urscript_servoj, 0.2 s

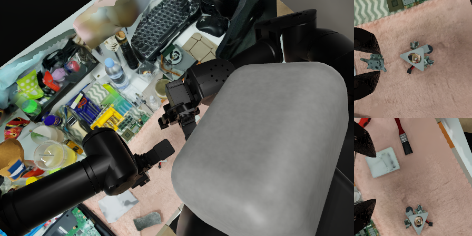R joints -43 -38 77 -127 46 10 97, 262 -57 98, 1 0 -100, 33 94 0, 79. L joints -89 39 -120 -135 76 70 13, 224 154 58, 1 0 -100, -99 15 -1, 33. Camera 141 62 886, 16 -15 -97, -67 -74 0
servoj([-0.7431, -0.6674, 1.3354, -2.2178, 0.7954, 0.1755, 1.6851]) # right
rq_move(37) # right
servoj([-1.5620, 0.6856, -2.1014, -2.3479, 1.3213, 1.2239, 0.2292]) # left
rq_move(165) # left

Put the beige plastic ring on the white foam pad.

servoj([-0.7119, -0.4390, 1.4306, -2.0809, 0.9366, 0.4440, 1.7195]) # right
rq_move(140) # right
servoj([-1.6679, 0.9059, -2.2606, -2.4304, 1.1021, 1.1613, 0.0652]) # left
rq_move(255) # left
